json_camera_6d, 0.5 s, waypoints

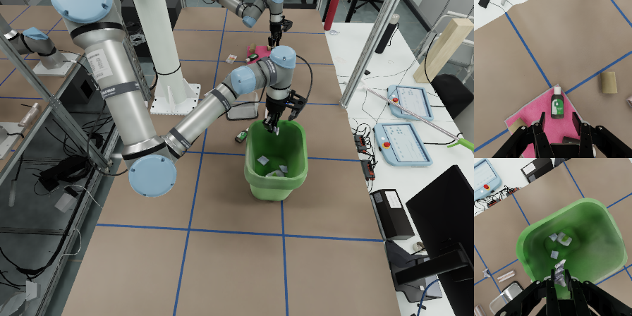R 139 -120 959, 1 57 82, -56 69 -46, 27. L 252 -731 1614, 9 62 78, -57 68 -46, 61. Camera 1021, -1 -57 -82
{"right": {"position": [0.139, -0.120, 0.959], "rotation": [0.831, 0.452, -0.325, -0.557, 0.690, -0.463], "gripper": 0.027}, "left": {"position": [0.252, -0.731, 1.614], "rotation": [0.813, 0.406, -0.417, -0.574, 0.675, -0.463], "gripper": 0.061}}

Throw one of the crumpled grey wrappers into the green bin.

{"right": {"position": [0.138, -0.120, 0.959], "rotation": [0.830, 0.454, -0.323, -0.557, 0.685, -0.470], "gripper": 0.058}, "left": {"position": [0.252, -0.731, 1.614], "rotation": [0.814, 0.406, -0.416, -0.574, 0.676, -0.463], "gripper": 0.060}}
